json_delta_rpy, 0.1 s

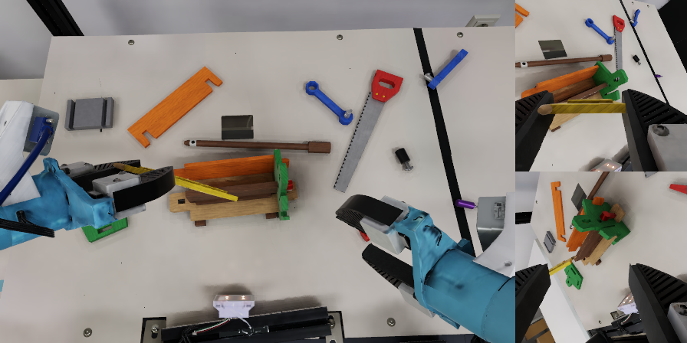R 174 -154 204, 54 48 -69, -50 -48 -72, 72. L 253 93 214, 46 -68 -57, -37 -73 57, 60. Camera 105 -31 619, 34 -1 -94, -3 -100 0

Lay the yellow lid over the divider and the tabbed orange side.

{"right": {"grip": 0.77}, "left": {"position": {"x": -1.7, "y": -0.3, "z": -1.7}, "rotation": {"roll": -1.6, "pitch": 3.5, "yaw": 1.4}, "grip": 0.19}}
